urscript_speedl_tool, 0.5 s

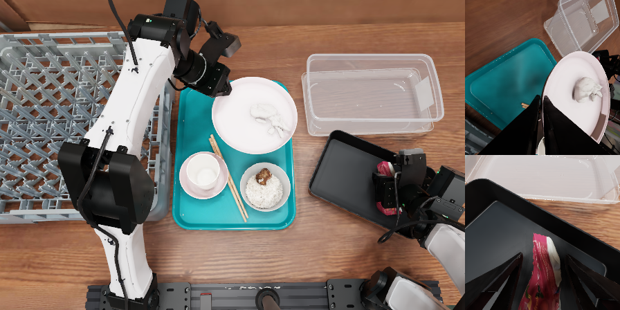R 362 756 209, -3 75 67, 100 -3 8, 57. L -29 614 372, 54 84 9, 71 -39 -59, 5. Camera 788, -2 94 33, 100 2 0

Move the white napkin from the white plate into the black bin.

speedl(in_tool([0.059, -0.005, -0.074, 0.01, -0.01, 0.00]), a=5) # right
rq_move(88) # right
speedl(in_tool([0.000, 0.000, 0.000, 0.00, 0.00, 0.00]), a=5) # left
rq_move(255) # left
